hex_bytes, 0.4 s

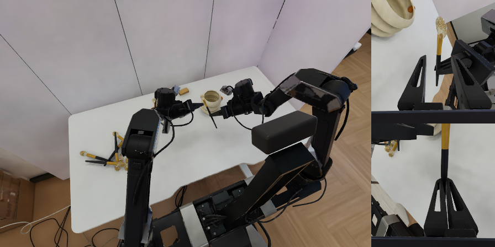R 120 647 478, -81 57 13, 51 57 65, 6. L 58 616 501, 83 29 48, 46 -84 -29, 35. Camera 802, 0 83 55, 100 0 0

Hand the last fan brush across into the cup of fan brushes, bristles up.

8008008008058007F6FFF8088108E47FD80881EC34
